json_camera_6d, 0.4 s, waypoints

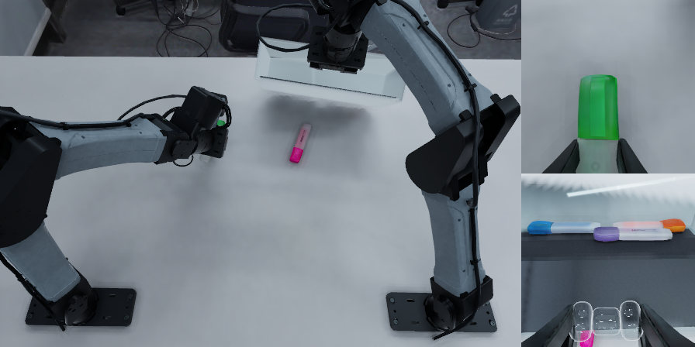R 146 -222 689, 8 6 99, 98 18 -9, 41. L -112 -88 801, 15 -15 98, 96 25 -11, 24. Camera 712, 1 -48 -88
{"right": {"position": [0.146, -0.222, 0.689], "rotation": [0.183, -0.982, 0.044, 0.980, 0.178, -0.093], "gripper": 0.041}, "left": {"position": [-0.112, -0.088, 0.801], "rotation": [0.224, -0.957, -0.184, 0.963, 0.247, -0.111], "gripper": 0.024}}

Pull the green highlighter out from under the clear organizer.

{"right": {"position": [0.146, -0.222, 0.687], "rotation": [0.190, -0.981, 0.039, 0.978, 0.186, -0.095], "gripper": 0.035}, "left": {"position": [-0.121, -0.050, 0.838], "rotation": [0.314, -0.934, -0.173, 0.924, 0.342, -0.169], "gripper": 0.000}}
